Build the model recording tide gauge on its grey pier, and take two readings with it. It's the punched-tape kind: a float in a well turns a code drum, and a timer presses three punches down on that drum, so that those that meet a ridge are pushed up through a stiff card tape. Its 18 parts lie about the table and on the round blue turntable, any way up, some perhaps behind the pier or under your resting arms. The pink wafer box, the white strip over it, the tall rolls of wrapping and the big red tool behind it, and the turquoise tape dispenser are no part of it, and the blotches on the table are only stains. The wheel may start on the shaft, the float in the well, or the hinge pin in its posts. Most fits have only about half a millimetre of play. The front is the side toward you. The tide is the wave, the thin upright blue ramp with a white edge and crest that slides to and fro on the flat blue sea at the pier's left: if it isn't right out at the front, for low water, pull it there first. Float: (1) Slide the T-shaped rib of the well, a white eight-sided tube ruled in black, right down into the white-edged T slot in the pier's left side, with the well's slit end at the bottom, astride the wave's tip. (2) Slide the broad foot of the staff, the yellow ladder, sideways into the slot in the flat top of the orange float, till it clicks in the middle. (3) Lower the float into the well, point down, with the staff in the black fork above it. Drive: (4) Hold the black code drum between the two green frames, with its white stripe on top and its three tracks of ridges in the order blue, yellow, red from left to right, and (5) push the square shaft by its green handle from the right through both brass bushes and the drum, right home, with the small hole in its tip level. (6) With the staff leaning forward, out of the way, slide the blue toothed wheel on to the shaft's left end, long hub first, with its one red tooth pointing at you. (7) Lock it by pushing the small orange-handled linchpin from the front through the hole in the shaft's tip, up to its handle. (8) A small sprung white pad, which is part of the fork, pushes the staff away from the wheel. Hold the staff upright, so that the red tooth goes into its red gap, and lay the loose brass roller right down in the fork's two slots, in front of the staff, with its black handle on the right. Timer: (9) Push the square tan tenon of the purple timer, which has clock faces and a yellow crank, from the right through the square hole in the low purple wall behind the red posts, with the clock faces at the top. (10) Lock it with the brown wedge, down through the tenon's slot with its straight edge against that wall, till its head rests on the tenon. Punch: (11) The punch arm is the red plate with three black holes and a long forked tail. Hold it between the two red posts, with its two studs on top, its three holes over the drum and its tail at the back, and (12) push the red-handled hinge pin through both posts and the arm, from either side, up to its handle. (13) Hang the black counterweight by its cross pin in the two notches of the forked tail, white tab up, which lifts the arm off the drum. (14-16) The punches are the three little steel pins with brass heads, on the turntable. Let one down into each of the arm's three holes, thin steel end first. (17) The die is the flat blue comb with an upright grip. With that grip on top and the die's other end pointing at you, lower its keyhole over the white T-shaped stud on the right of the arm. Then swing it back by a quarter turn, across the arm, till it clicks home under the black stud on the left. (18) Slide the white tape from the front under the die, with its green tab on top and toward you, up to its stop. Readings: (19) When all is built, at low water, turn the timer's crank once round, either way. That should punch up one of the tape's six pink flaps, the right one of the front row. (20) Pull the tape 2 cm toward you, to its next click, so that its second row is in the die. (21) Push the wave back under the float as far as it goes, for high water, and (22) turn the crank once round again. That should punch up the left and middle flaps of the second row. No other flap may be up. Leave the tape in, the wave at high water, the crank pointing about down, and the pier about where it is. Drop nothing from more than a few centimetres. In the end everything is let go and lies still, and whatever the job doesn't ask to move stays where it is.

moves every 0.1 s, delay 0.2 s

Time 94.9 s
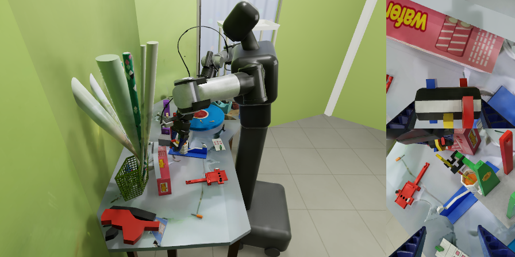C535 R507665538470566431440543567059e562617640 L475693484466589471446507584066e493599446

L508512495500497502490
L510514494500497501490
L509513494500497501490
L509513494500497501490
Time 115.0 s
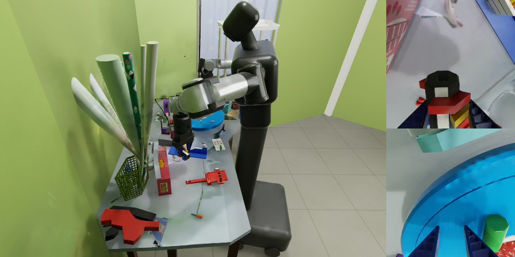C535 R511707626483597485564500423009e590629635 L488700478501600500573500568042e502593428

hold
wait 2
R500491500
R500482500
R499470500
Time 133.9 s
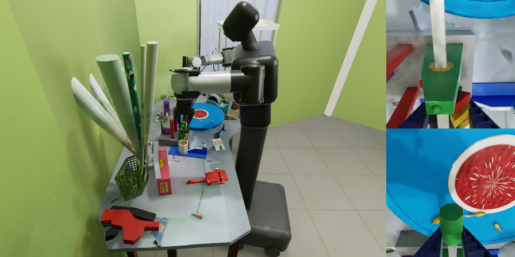C535 R494693592495597475598500482022e559621637 L485693535499600501598501482042e489599477

hold
hold
hold
R499500497
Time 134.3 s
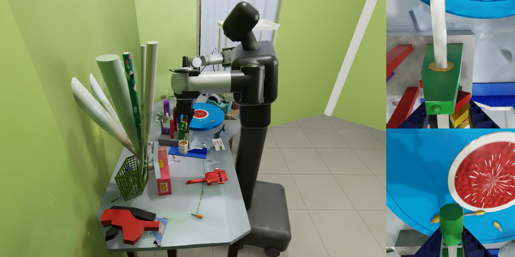C535 R494693592495597475598500482022e558622636 L485693535499600501598501482042e489599477

R499500495
R499500495
R499500497
R499500497
R499500496
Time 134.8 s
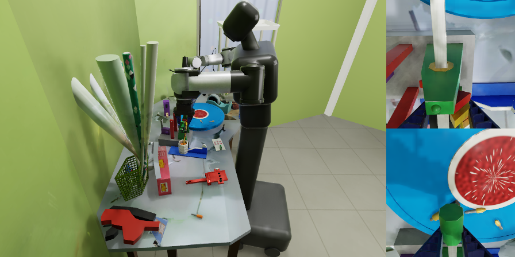C535 R494693590495597475598500482022e558622636 L485693535499600501598501482042e489599477

R499500495
R500500497
hold
hold
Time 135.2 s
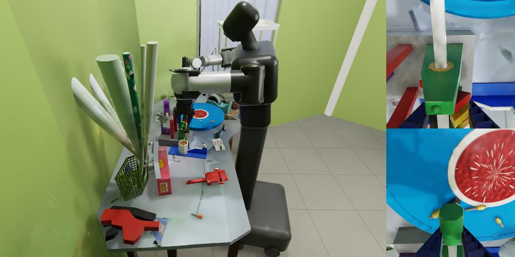C535 R494693588495597475598500482022e557622636 L485693535499600501598501482042e489600477

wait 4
R500500498
R499500496
R499500495
R499500496
R499500496
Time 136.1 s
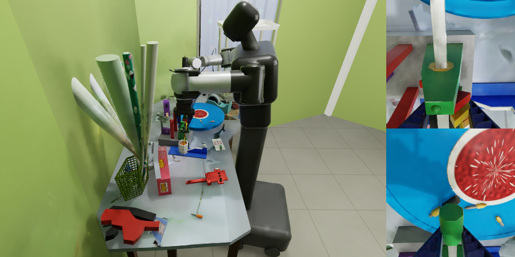C535 R493693587495597475598500482022e557623635 L485693535499600501598501482042e489600477

R499500496
R499500496
R499500496
R499500498
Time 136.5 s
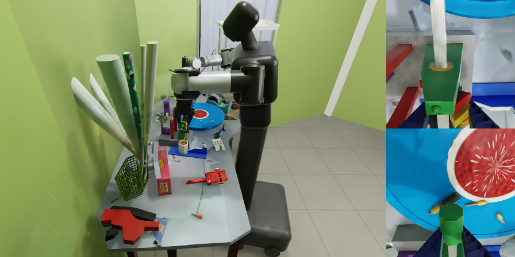C535 R493693586495597474598500482022e556623635 L485693535499600501598501482042e489600477

hold
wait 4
L500500500500499499517
L500500500500499499517
L500500500500500500514
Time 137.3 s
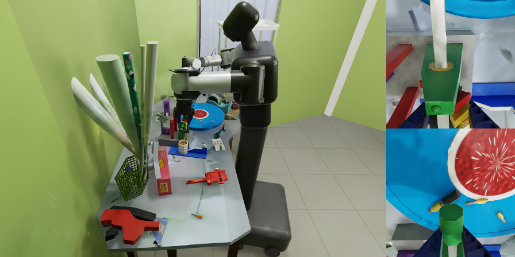C535 R493693585495597475598501482022e556623635 L485693535500600500598500482049e489600477

hold
hold
hold
hold
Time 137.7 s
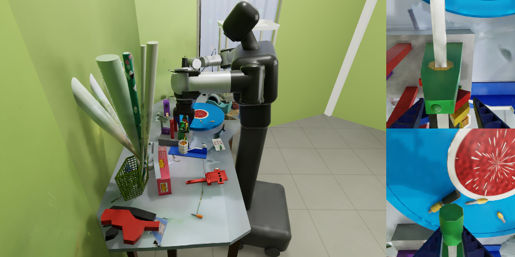C535 R493693585495597475598500482022e556623635 L485693535500600500598500482057e489599476

L500495501503500500500
L500491500506500499500
L499486497509500498500
L500484496511500498500
L501477495511500498500
L502472494510501498500
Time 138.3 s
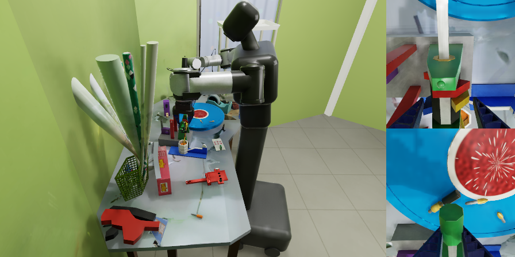C535 R493693585495597475598500482022e556623635 L485688535501599513599501483057e489597468

L500470494505500499500
L500471493
L499482497
L499494499
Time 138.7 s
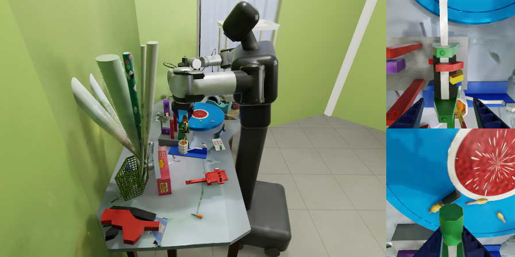C535 R493693585495597475598500482022e556623635 L485676532503598521599500483057e490592458

hold
hold
L496498501500501500500e500503500
L483496506501503503500e499510502
L467494511502503505500e499520505
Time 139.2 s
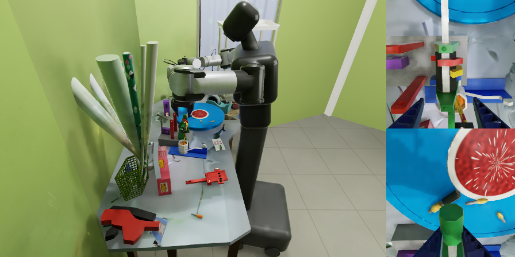C535 R493693585495597475598500482022e556623635 L484674532503598521598501482057e490592457

L456492510503502505500e500528506
L451494502502500504500e501533506
L454500490500498501500e503536505
L463508479499496496500e505535504
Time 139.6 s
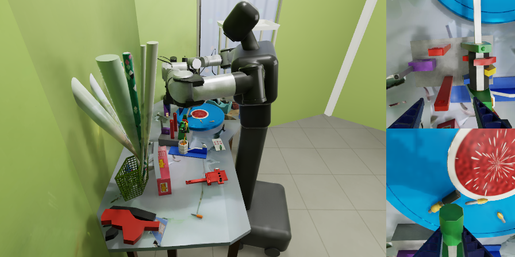C535 R493693585495597475598500482022e556623635 L465671534496597523597510477057e490603459

L474515472499495493500e507532502
L485516474499495493500e507526501
L494512483499496494500e505516501
L499506493500498497500e502506500
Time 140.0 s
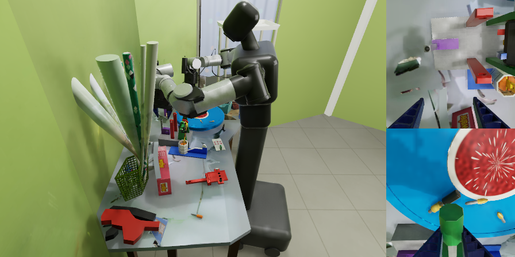C535 R493693585495597475598500482022e556623635 L455676525501598521598503481057e491612461

L500502498
hold
hold
hold
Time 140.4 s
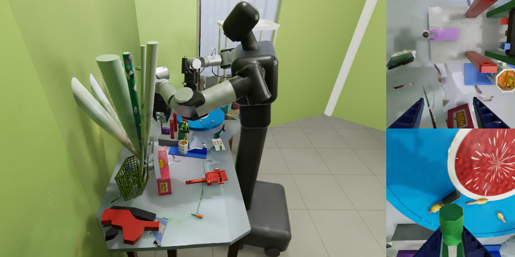C535 R493693585495597475598500482022e555623634 L455677523504598521598500482057e492615461

R500500498
R499500496
R499500495
R499500494
R500500496
R499499496
R499499495
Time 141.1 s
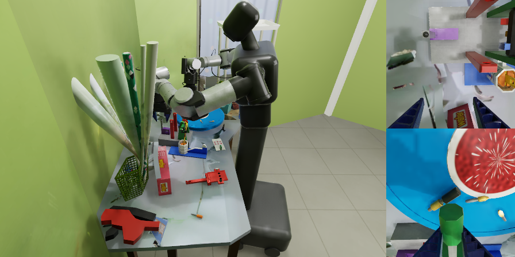C535 R493693584495597475598500482022e555624634 L455677523504598521598500482057e492615461

R499500493
R499500493
R499499496
R499499496
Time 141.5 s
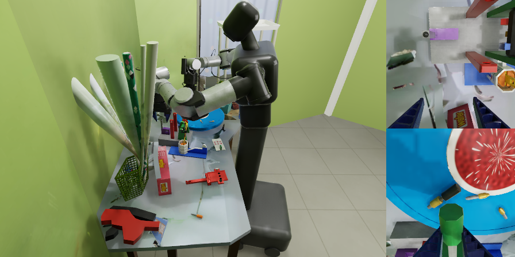C535 R492693582495597475598500482022e554624633 L455677523504598521598500482057e492615461

R499499495
R499499494
R499499494
R499499495
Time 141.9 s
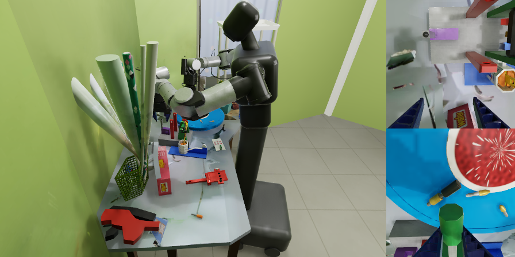C535 R492693581495597475598500482022e553625633 L455677523504598521598500482057e492615461

R499500495
R499500495
R499499494
R499499494
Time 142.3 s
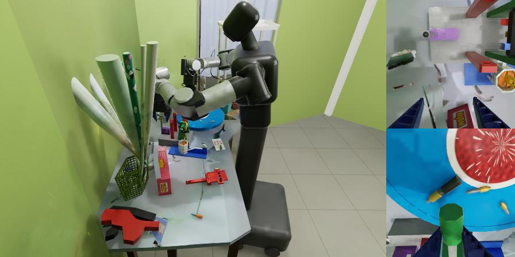C535 R492693579495597475598500482022e552625632 L455677523504598521598500482057e492615461

R499499496
R499499496
R499499495
R499499494
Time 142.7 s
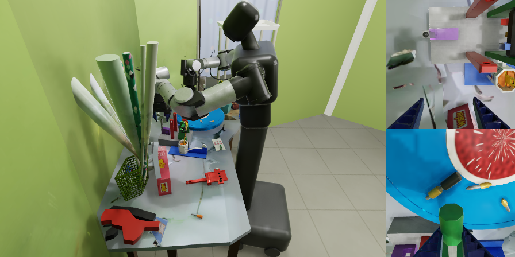C535 R492693578495597475598500482022e552625631 L455677523504598521598500482057e492615461

R499499494
R499499495
R499500495
R499500495
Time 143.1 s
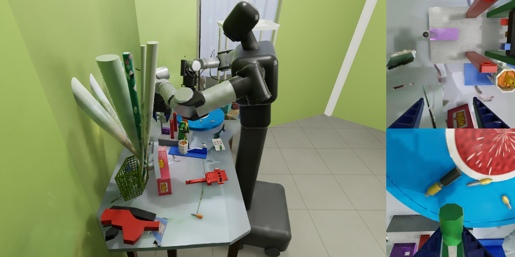C535 R491693576495597475598500482022e551626631 L455677523504598521598500482057e492615461

R499499494
R499499494
R499499496
R499499496
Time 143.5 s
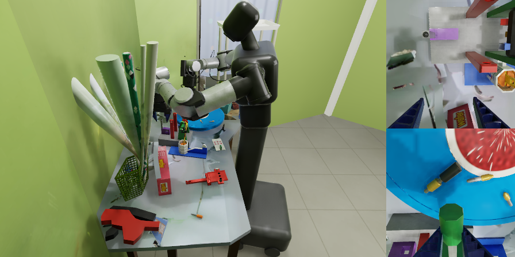C535 R491693574495597475598500482022e550626630 L455677523504598521598500482057e492615461

R499499495
R499499494
R499499494
R499499495
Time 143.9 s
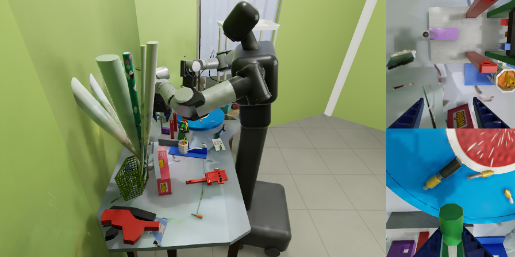C535 R491693573495597475598500482022e549627629 L455677523504598521598500482057e492615461

R499500497
R500500499
hold
hold
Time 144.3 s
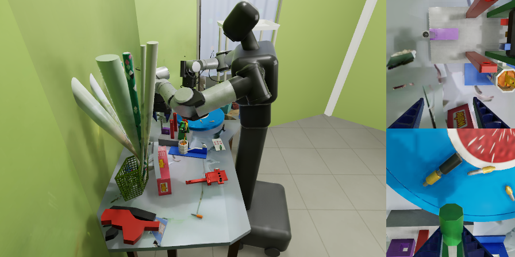C535 R490693572495597475598500482022e549627629 L455677523504598521598500482057e492615461

hold
hold
R500500498
R499500496
R499500495
R499499495
R499499497
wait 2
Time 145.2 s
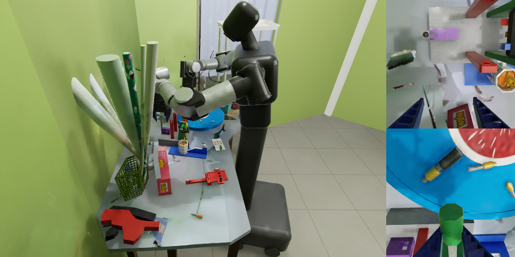C535 R490693570495597475598500482022e548627628 L455677523504598521598500482057e492615461

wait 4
R500500500500500500514
R500500500500500500509
R500500502500500500506
R501501505
R502501506
